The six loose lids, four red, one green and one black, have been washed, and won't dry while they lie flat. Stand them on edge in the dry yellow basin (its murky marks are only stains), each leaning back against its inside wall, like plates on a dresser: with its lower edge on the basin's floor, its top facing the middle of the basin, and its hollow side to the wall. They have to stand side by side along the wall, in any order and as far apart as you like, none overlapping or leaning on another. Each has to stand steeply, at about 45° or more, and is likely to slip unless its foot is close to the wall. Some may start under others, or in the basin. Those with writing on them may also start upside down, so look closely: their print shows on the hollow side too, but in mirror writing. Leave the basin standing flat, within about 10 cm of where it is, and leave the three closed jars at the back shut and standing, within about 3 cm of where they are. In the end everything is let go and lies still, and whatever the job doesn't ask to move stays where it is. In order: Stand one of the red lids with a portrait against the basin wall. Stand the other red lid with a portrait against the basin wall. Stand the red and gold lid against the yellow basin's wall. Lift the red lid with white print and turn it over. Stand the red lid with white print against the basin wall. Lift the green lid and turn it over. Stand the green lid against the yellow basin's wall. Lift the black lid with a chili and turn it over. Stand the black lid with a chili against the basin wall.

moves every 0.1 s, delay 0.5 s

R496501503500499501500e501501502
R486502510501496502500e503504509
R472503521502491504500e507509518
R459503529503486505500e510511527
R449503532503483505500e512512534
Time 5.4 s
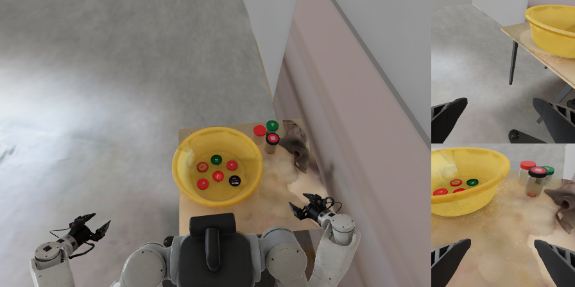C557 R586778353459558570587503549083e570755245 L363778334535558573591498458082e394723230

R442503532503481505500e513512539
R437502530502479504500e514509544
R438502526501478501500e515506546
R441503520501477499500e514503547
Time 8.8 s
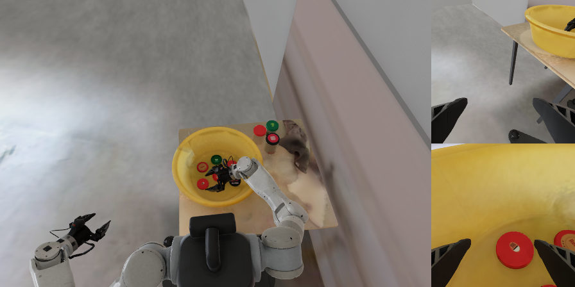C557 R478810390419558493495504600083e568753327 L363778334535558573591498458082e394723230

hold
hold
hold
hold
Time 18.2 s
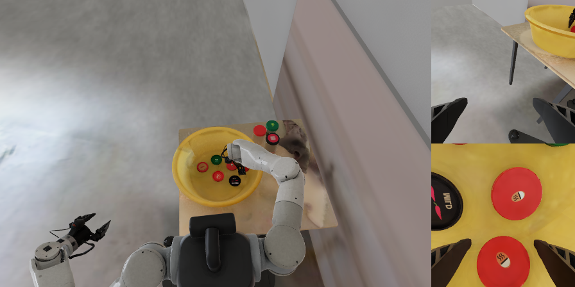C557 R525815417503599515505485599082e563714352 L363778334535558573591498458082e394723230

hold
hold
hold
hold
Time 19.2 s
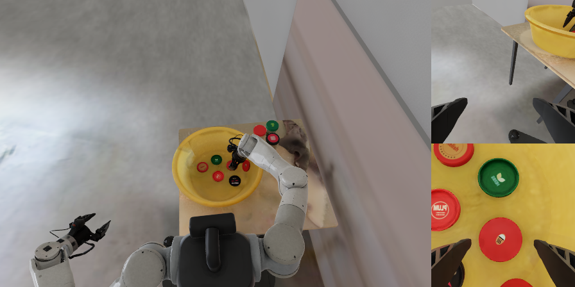C557 R516814422469594515542500591082e567724348 L363778334535558573591498458082e394723230

hold
hold
hold
R501500500500500500493
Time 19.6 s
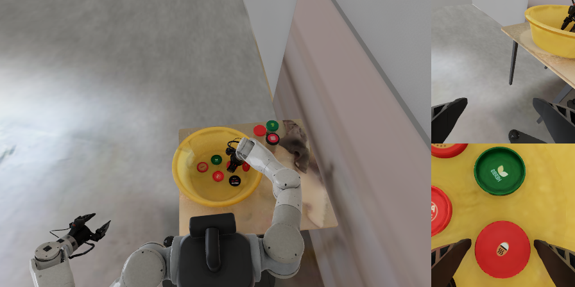C557 R515821422469594514543500590082e563727348 L363778334535558573591498458082e394723230

R500501500500500500493
R500501500500500500486
R500500500500500500486
R500500500500500500486
R500500500500500500486
R499500500500500500493
R498498503503495496493e497496502
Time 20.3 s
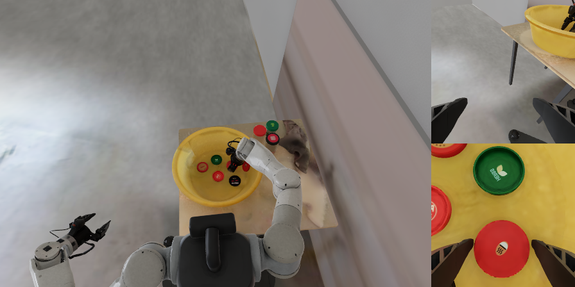C557 R515821422469594514543500590071e563727348 L363778334535558573591498458082e394723230

R494492511512483485493e489487507
R489482522522470473490e481477512
R484471529527463469490e477470513
R483465530526466472490e479470511
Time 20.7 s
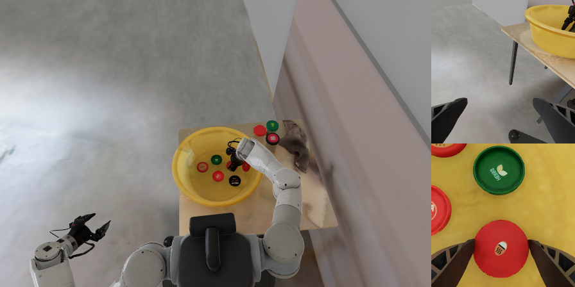C557 R515821422469594514543500590066e562726349 L363778334535558573591498458082e394723230

R490474521517478481490e486478506
R496488508507491492490e494490503
R500496503502498498490
R501498501
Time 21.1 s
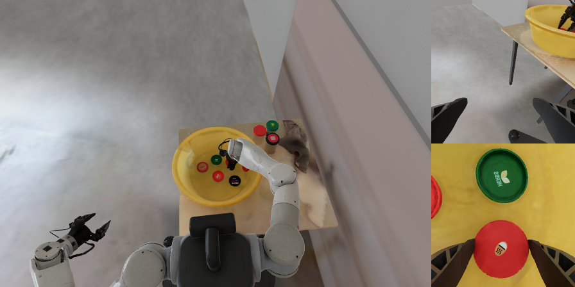C557 R512815430494594533501467594066e558721352 L363778334535558573591498458082e394723230

R501498502
R501498502
R500499501
R500499501
